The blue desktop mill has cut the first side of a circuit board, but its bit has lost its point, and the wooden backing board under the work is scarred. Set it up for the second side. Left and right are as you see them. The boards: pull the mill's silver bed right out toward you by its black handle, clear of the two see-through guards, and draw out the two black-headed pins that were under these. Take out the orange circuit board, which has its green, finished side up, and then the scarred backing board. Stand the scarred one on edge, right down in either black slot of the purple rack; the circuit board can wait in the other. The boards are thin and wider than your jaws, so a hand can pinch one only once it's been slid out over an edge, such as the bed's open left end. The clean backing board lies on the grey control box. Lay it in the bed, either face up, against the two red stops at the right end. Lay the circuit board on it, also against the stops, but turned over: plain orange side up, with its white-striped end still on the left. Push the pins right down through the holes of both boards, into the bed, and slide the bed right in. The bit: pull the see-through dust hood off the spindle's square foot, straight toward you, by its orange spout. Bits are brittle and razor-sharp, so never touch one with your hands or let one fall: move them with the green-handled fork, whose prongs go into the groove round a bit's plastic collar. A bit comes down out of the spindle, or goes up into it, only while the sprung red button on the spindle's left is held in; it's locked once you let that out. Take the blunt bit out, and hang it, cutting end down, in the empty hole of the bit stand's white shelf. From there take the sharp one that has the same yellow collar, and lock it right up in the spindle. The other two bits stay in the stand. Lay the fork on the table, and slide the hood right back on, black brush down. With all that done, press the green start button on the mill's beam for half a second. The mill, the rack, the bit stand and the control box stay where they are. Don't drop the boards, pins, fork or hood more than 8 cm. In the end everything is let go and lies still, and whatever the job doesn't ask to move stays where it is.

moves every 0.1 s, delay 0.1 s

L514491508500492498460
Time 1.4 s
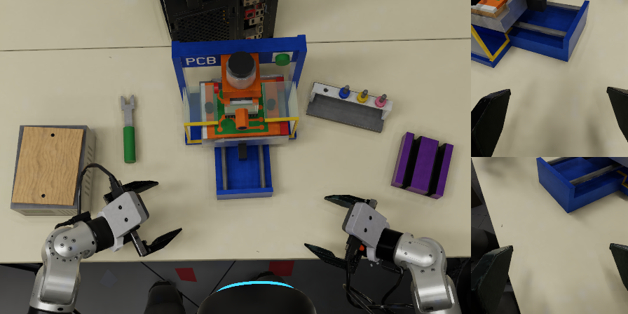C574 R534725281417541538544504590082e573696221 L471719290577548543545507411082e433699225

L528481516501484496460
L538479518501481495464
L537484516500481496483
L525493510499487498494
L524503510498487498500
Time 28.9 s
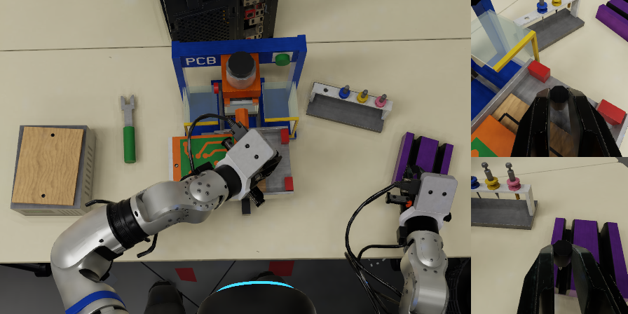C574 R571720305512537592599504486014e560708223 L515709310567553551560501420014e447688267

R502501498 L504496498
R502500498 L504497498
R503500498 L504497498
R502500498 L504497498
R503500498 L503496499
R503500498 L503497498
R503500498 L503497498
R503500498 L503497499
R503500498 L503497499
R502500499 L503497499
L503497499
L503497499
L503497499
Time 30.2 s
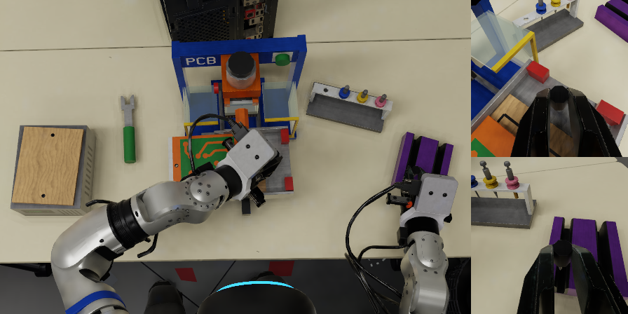C574 R572720304512537592599503486014e560708223 L515709309568553551560501420014e447688267

L503497499
L502497499
L502497499
L502497499
L502497499
L502497499
L502498500
L502498500
R501502500500500499490 L502499500
R502505501501500499490 L502500501
R501506501 L501501501
R500507501 L501504501
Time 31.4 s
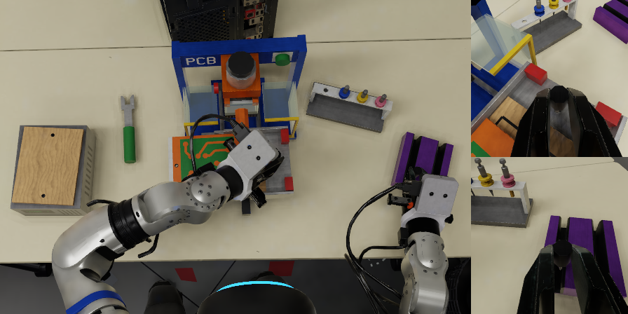C574 R573721304514537592599502485014e560708222 L516709309568553551559501419014e447688267

R499508501 L501506500
R499507501 L500507500
R499507500 L501507500
R499508500 L501507500
R499507500 L501507500
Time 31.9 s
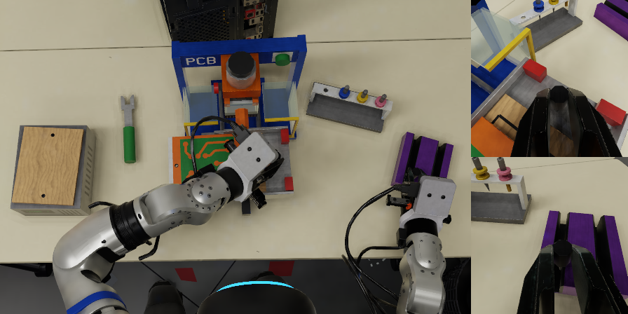C574 R573724305514536592599502485014e559709222 L516711309568553551559501419014e447689267

R499507500 L500507500
R499508500 L501507500
R499507500 L501506500
R499504500 L501504500
R499502500 L500502500
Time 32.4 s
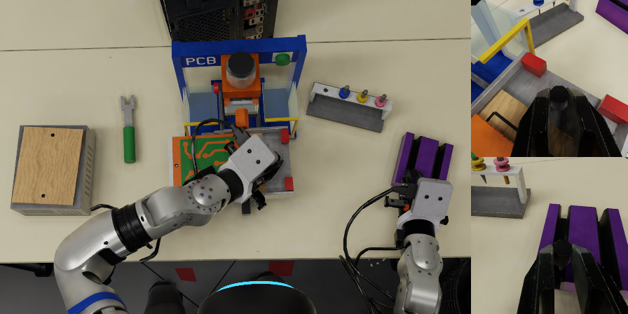C574 R573727305513536592599502485014e558709221 L516714309568553551559501419014e447691266

L500502500
R500500500 L500500500
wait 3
R499502500 L500500500500500500519
R499504500 L500500500500500500519
R499503500 L500500500500500500514
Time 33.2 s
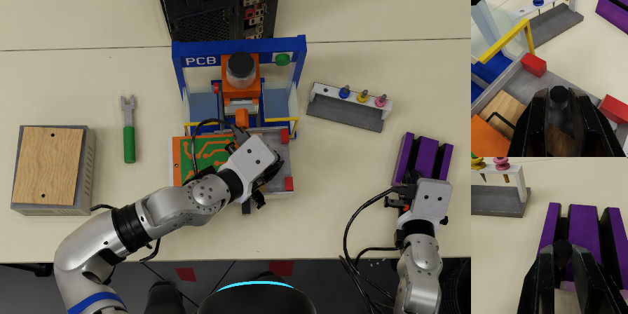C574 R573728305513536592599502485014e558709221 L516714309568552551559501419023e447690266

R499502500
R498501500500499500517 L493488495
R498501500500499500517 L486476489
R498501500500499500513 L490478489
L485482489501502500500
